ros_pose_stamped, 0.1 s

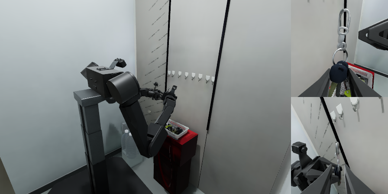R 594 -35 514, 69 72 11, 70 -61 -36, 21. L 615 27 461, 54 -83 -13, -84 -54 -1, 31. Base. Camera -206 -788 878, 57 75 -34, 79 -61 0
right_pose: {position: {x: 0.5940, y: -0.0351, z: 0.5141}, orientation: {x: -0.651, y: -0.146, z: -0.619, w: 0.414}}
right_gripper: {position: 0.0211}
left_pose: {position: {x: 0.6153, y: 0.0274, z: 0.4612}, orientation: {x: 0.659, y: -0.365, z: 0.580, w: 0.312}}
left_gripper: {position: 0.0312}
base: {forward: 0.0000, left: 0.0000, turn_left: 0.000}

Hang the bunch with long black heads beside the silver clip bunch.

right_pose: {position: {x: 0.5893, y: -0.0504, z: 0.4935}, orientation: {x: -0.699, y: -0.163, z: -0.582, w: 0.381}}
right_gripper: {position: 0.0222}
left_pose: {position: {x: 0.6273, y: 0.0414, z: 0.4609}, orientation: {x: 0.678, y: -0.327, z: 0.595, w: 0.280}}
left_gripper: {position: 0.0000}
base: {forward: 0.0000, left: 0.0000, turn_left: -0.001}
